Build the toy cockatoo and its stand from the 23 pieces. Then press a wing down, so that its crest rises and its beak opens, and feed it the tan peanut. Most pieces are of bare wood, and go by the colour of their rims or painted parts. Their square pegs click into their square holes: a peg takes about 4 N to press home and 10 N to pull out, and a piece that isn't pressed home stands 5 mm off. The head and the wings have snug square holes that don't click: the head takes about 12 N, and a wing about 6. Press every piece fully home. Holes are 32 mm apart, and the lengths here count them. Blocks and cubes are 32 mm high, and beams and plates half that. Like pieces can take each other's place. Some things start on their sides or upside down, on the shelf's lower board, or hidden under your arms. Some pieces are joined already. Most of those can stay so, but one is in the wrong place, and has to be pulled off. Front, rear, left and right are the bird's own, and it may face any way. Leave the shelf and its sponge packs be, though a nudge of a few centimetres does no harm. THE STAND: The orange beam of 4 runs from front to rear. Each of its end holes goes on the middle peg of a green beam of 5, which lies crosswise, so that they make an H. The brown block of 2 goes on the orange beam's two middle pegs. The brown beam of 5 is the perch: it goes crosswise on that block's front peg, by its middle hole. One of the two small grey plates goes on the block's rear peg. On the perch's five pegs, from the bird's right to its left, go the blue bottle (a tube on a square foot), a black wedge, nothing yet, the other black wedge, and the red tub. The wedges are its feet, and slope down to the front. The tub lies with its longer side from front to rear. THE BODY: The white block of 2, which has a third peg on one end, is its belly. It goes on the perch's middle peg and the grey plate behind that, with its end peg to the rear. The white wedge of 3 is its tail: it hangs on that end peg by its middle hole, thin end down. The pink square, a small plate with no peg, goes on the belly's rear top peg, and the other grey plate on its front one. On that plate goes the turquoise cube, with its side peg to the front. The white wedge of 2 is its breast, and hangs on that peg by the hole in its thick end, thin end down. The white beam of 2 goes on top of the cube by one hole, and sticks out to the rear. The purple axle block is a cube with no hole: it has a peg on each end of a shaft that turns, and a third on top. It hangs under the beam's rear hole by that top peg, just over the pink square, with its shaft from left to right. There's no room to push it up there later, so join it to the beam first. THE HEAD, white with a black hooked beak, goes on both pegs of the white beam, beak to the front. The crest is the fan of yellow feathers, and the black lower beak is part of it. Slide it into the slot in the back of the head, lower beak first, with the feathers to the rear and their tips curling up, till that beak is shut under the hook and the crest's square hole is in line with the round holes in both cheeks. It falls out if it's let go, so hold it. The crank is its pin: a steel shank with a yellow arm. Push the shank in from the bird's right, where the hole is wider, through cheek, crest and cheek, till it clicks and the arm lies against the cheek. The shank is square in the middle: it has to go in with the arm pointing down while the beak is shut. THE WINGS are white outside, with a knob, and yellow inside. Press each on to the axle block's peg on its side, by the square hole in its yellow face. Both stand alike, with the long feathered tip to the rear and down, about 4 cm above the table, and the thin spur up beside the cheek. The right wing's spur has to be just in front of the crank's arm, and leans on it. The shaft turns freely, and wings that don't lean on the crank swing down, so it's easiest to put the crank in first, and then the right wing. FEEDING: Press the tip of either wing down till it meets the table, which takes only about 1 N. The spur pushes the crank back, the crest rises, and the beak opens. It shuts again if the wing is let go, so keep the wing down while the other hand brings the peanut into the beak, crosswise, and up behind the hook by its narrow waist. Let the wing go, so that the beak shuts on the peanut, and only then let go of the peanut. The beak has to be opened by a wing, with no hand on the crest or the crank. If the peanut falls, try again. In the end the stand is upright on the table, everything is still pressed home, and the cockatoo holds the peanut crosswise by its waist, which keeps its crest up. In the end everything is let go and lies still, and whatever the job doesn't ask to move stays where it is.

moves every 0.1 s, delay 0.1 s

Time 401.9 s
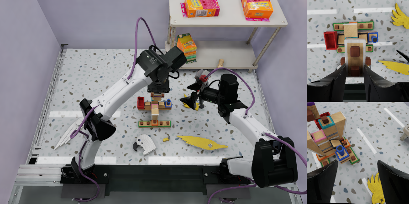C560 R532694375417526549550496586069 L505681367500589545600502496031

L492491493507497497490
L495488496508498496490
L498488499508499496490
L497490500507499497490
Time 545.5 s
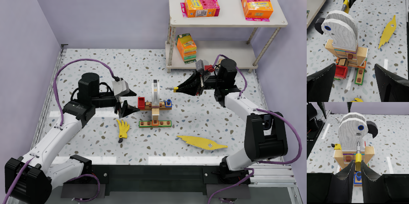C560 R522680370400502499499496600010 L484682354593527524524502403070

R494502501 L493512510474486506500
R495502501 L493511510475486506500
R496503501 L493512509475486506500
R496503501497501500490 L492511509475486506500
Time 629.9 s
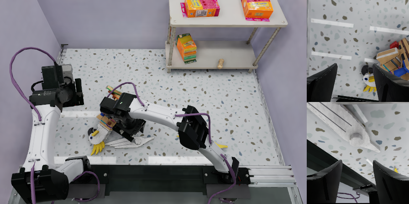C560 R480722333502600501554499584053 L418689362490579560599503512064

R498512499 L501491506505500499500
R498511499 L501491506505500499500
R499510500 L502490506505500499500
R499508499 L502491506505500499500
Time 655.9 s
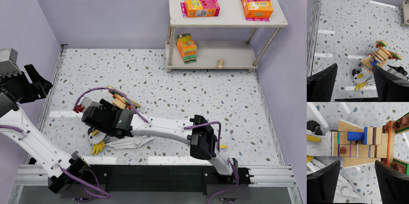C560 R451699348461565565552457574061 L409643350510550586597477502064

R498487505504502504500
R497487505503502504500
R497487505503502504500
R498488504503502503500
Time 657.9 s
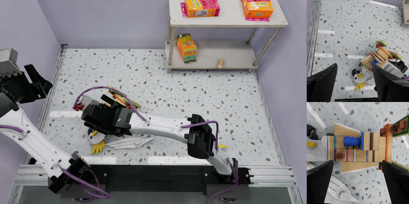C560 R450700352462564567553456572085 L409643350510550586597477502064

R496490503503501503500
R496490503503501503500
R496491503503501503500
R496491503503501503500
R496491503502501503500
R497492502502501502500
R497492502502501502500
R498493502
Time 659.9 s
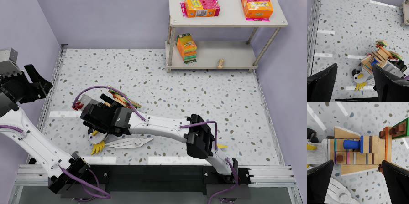C560 R448700353461563568554456572085 L409643350510550586597477502064

R490506516
R490502512501499503500
R489498508501499503500
R488497507501498504500
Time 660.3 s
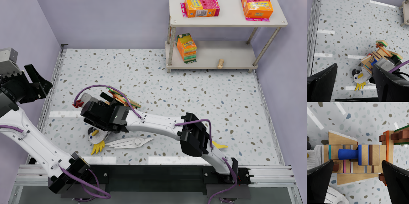C560 R447705358464563569554454570085 L409643350510550586597477502064

R488498506501498504500
R491501506500498503500
R491502506
R490503506
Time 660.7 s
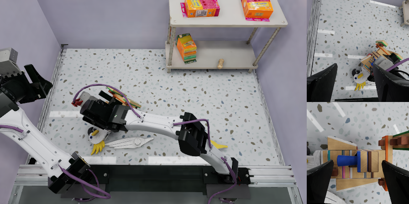C560 R446705360463561570555454570085 L409643350510550586597477502064

R491501504
R492498502500498503500
R493495500500498503500
R493494499500499503500
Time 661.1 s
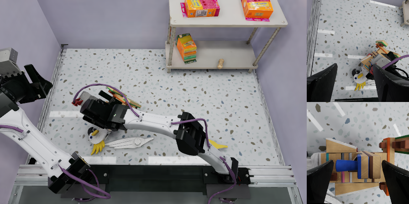C560 R445707361463562570554454570085 L409643350510550586597477502064

R494495499499499503500
R494494499499499503500
R495496499
R495497499
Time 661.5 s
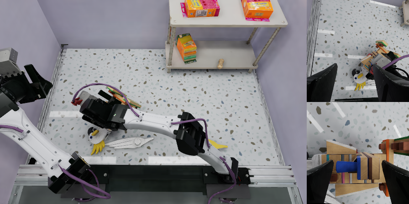C560 R445706362462561570555454570085 L409643350510550586597477502064

R496498498
R496498498
R496498498
R496498498
R496498498
R497498498
R496498498
R497499498
R497498499
R497499498
R497499498
R498499499
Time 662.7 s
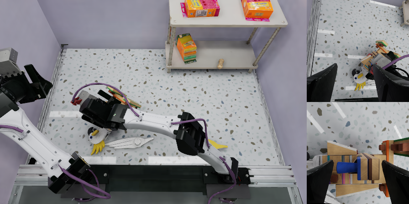C560 R444706361462561570555454570085 L409643350510550586597477502064

R498499498
R498499498
R498499499
R498499498
R498499498
R498499499
R498499499
R498499498
R498499499
R498499499
R498499499
R498499499
R498499499
R498499499
R498499499
R498499499500499501460
R498499499500499501460
R499499500500500501460
R499498500500500501460
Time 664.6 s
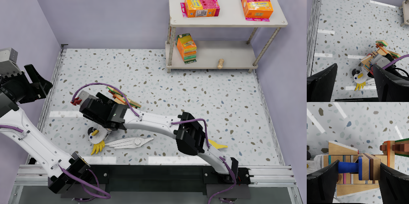C560 R444706361461561569554455571062 L409643350510550586597477502064

R499498500500500501460
R499499500500500501460
hold
R499498500
hold
R499498500
R499498499
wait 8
R502499503498500502490
R504498506495500504490
R508498510492499507490
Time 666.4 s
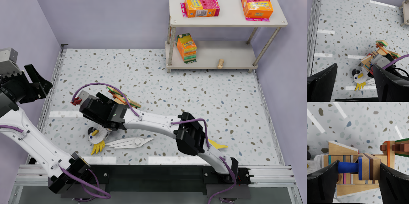C560 R444706361461561569554455571062 L409643350510550586597477502064

R511497514488499510490
R515497517485500512490
R515498518483500513490
R515500518483499513490
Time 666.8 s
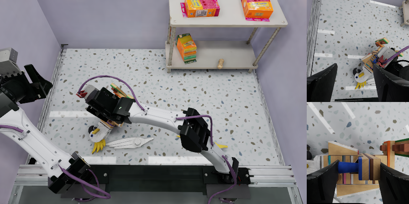C560 R446705365456565562557467575062 L409643350510550586597477502064

R515501518483499514490
R514501517484499513490
R513501516484499512490
R512496515485500511490
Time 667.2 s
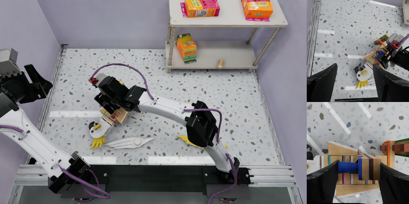C560 R451705371448568551561488579062 L409643350510550586597477502064

R512491515486501511490
R514486516486502512490
R516483518484503514490
R519481521482506515490
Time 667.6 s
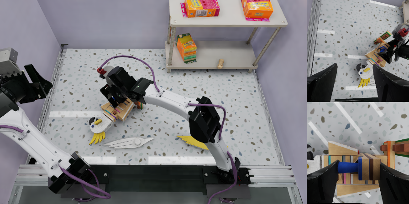C560 R454704376442569543561502579062 L409643350510550586597477502064

R521482524481508516490
R522484525481511516490
R524486524482513516490
R525488523482514517490
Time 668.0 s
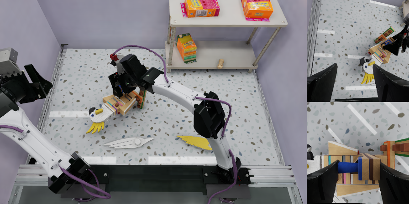C560 R459700385435566537565523572062 L409643350510550586597477502064

R527490521483515517490
R528492518484515517490
R526494514486513515490
R519495506489509512490
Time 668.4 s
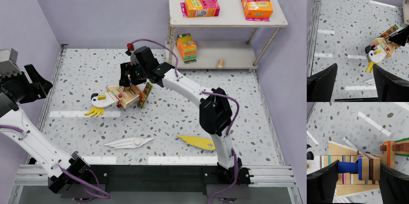C560 R466698394431560540570543557062 L409643350510550586597477502064

R514496501490506510490
R511497498492505509490
R510497497492504509490
R509497496493503508490
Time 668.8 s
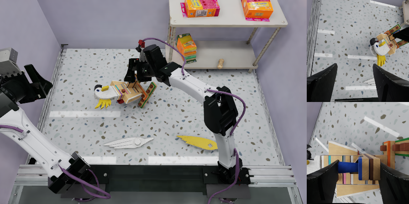C560 R472697398430557542571552548062 L409643350510550586597477502064

R507497494493502507490
R507498493493502507490
R508498494493502507490
R507498493493502507490
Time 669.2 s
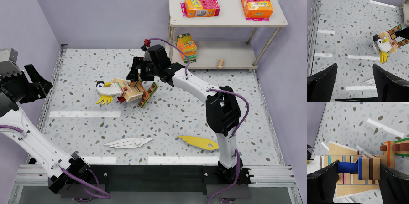C560 R474697400429554544570557543062 L409643350510550586597477502064

R504498491494500506490
R501498490495500504490
R500498490496499503490
R500498490496499502490
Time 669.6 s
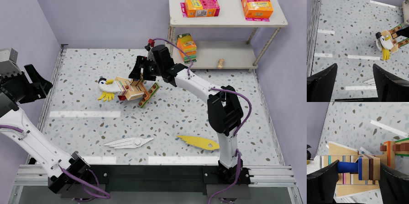C560 R476697401428553544569561540062 L409643350510550586597477502064

R500498490497499502490
R500497490497499502490
R500498490497499502490
R500498490497499502490
R500498490497499502490
R500498490496499502490
R500498490496499502490
R500498491496499502490
R499498490497499501490
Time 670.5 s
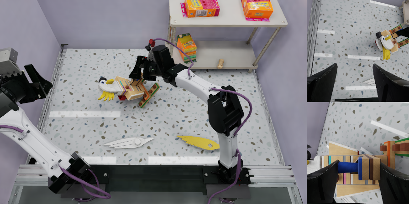C560 R477697401428552545569561540062 L409643350510550586597477502064

R500498490497499501490
R500498490497499501490
R499498490497499501490
R499498490496499501490
R499498490496498501490
R499498490496498501490
R499498490497498501490
R499498490497498501490
R499498490497499501490
R499498490496499501490
R499498490497498501490
R499498490496498501490
R505499492494501505490
R511499493492503509490
R518501495490506513490
R521502495489507516490
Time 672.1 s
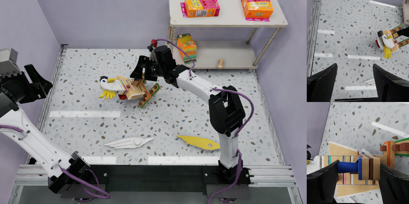C560 R479697402427550547568564536063 L409643350510550586597477502064

R522504495489507518490
R522504494490507518490
R520506493491507518490
R519507491491507518490
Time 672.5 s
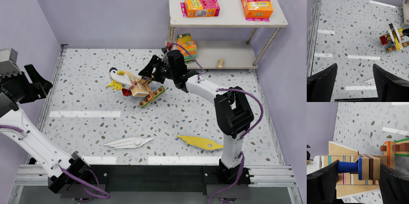C560 R489699404427542553561576523063 L409643350510550586597477502064

R518508489492507519490
R518509488493507519490
R519509488494507519490
R519510487495507519490
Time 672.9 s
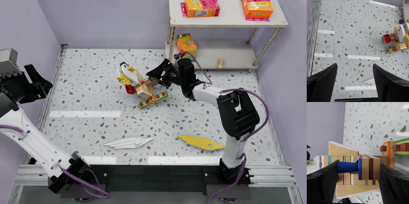C560 R497702404427533560548587511063 L409643350510550586597477502064

R517510487496507517490
R515509487497507516490
R514509488498507515490
R514510489499507515490
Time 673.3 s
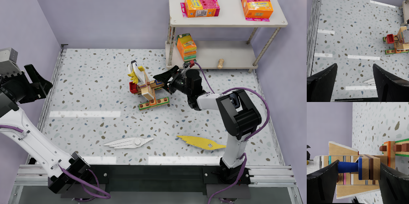C560 R504706401429523566534594504063 L409643350510550586597477502064

R512510492500506514490
R511511495500504514490
R510510498500503513490
R508509498501502512490
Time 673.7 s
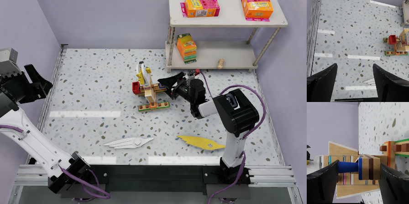C560 R509709399431515570522598500063 L409643350510550586597477502064

R505506498502500508490
R504505499502500507490
R504504499502500506490
R504505499502500506490
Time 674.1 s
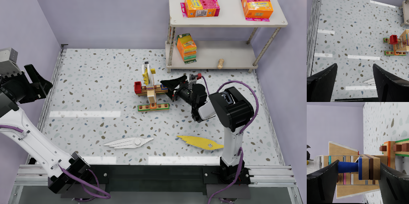C560 R511712399431510572513599499063 L409643350510550586597477502064

R504505498502500506490
R504505498502500506490
R504504498502500505490
R504504498502500504490
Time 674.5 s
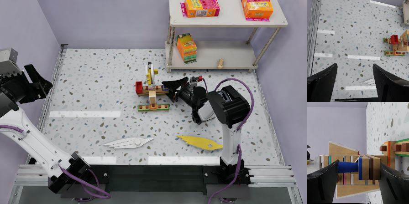C560 R512714399431506572508600499063 L409643350510550586597477502064

R502502498502500503490
R501501498
hold
hold
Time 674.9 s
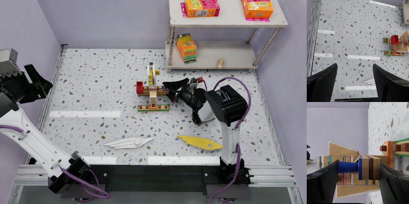C560 R513714398431504572505600500063 L409643350510550586597477502064

hold
hold
hold
hold
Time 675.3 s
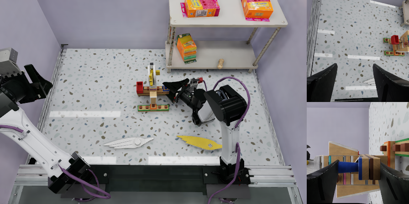C560 R513714398431503572504600500063 L409643350510550586597477502064

hold
hold
R500500500501499500524
R500500500500499500524
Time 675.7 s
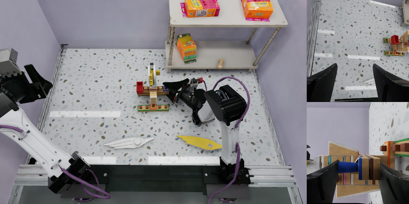C560 R513714398431503572504600500063 L409643350510550586597477502064

R500500500501499500523
R499502500
R500504501
R500505501
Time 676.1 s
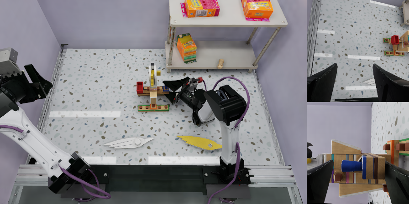C560 R513713398430500571502600502085 L409643350510550586597477502064

R500506502
R500507502498501498500
R500507502498501498500
R506508502498501498500
R511508502498501498500
R519508500498501498500
R526508500498502498500
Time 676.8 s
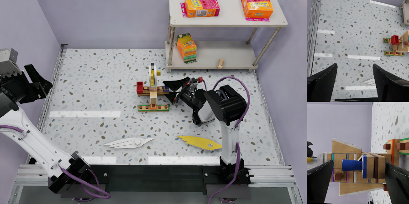C560 R514713397429500571502600502085 L409643350510550586597477502064

R530505499
R527501498
R522496497502499499500
R513492498503499499500
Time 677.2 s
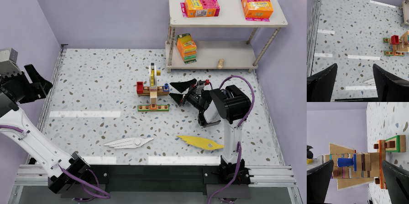C560 R523717397431505572504600496085 L409643350510550586597477502064

R510489498504499499500
R509488498504499499500
R511488499504499499500
R512487500504500499500
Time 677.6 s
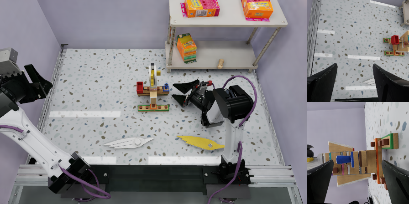C560 R526718396430507571504600495085 L409643350510550586597477502064

R511488500504500499500
R510489499503500499500
R509489500503500499500
R507490501503500499500
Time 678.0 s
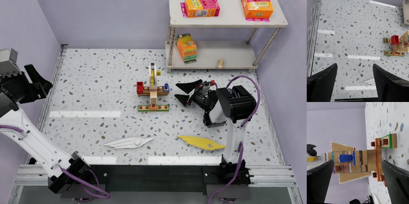C560 R529718396430507571504600495085 L409643350510550586597477502064

R504490501503501499500
R502491500503501499500
R501491501503501499500
R501491501503501499500
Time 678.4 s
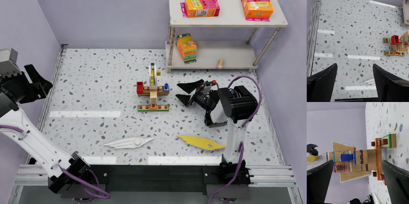C560 R530717396430506571504600495085 L409643350510550586597477502064

R501490502503501499500
R501490502503501499500
R501490502503501499500
R501490502503501499500
R501491502503501499500
R501493502503501499500
R501498501
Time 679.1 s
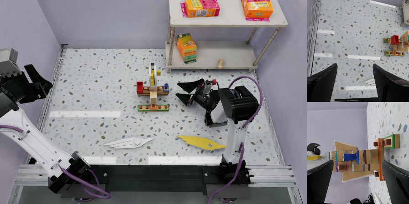C560 R530715396430505571503600497085 L409643350510550586597477502064

R501502501
R501502501
R501502501
R501502501
R501502501
R501502501
R501502501
R501502501
R501502500
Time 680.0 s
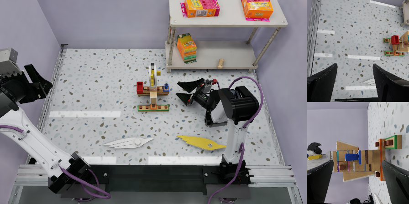C560 R530714396430504571504600498085 L409643350510550586597477502064

R501502501
hold
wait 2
R513492507500504495469
R526483514501507491469
